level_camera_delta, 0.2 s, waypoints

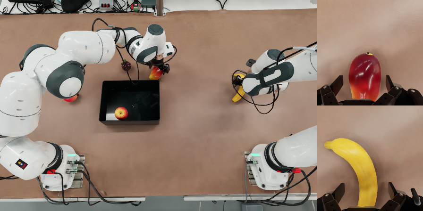R 479 1015 463, 1 100 0, 88 0 -47, 89. L -16 1004 589, 1 100 1, 88 0 -47, 89. Camera 1040, -1 94 34, 100 1 0

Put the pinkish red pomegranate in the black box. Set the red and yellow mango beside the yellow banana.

R478445502500500500501 L465443484499501501501
